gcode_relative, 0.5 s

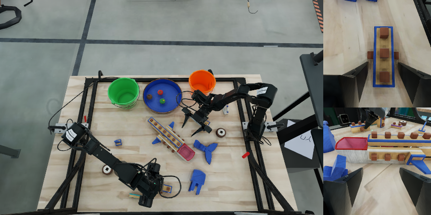R 27 -121 46, -64 64 -42, 70 71 3, 62. L -247 45 26, -12 -48 -87, -97 23 1, 49. Camera -297 9 1021, 43 1 -90, -1 -100 -2

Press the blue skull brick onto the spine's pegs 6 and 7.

T2 G91 G1 X-0.2 Y-1.8 Z-2.6 A-0.4 B-0.3 C0.3 S15.8
